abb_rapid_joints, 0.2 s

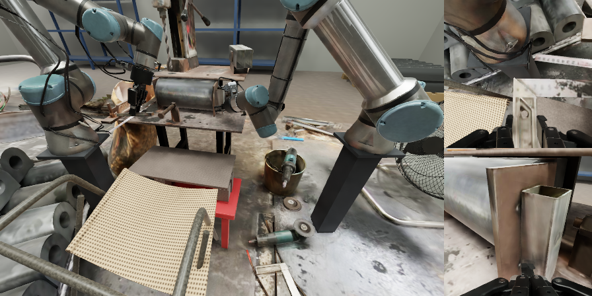R joints 153 -43 124 -230 -118 197, 281 10 33, 77 44 -47, 50 -87 0, 1. L joints 10 -105 137 -100 -104 12, 104 345 96, -31 33 -89, 95 7 -30, 31. Camera -557 5 368, 83 -1 -56, -1 -100 0
T_ROB_R: MoveAbsJ [152.6,-42.5,124.4,-229.6,-118.2,197.2], vmax, fine, tool0;
T_ROB_R: g_MoveTo 0.5;
T_ROB_L: MoveAbsJ [10.2,-104.6,137.4,-100.3,-104.2,12.2], vmax, fine, tool0;
T_ROB_L: g_MoveTo 31.4;

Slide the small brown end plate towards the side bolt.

T_ROB_R: MoveAbsJ [148.0,-42.1,124.0,-230.6,-114.4,194.5], vmax, fine, tool0;
T_ROB_R: g_MoveTo 0.0;
T_ROB_L: MoveAbsJ [2.9,-110.3,136.3,-95.3,-109.5,6.4], vmax, fine, tool0;
T_ROB_L: g_MoveTo 0.0;
